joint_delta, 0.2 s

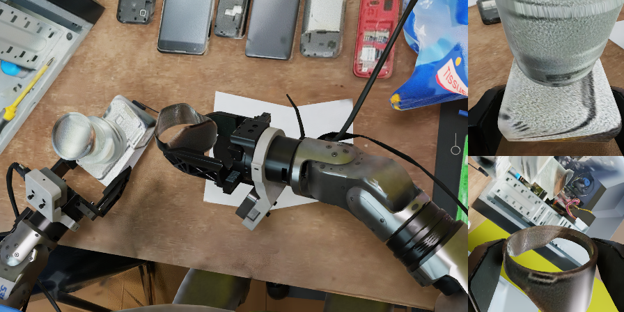R joints -27 -42 36 -18 -92 -29 -18, 220 38 146, 23 97 -10, -59 22 77, 68. L joints 24 69 -20 -1 -49 -35 -14, 203 207 38, 78 -52 -36, -55 -83 0, 67. Camera 162 -197 709, 6 31 -95, 2 -95 -31

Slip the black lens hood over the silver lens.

R340385793493279859497486 L500500500500500500500483
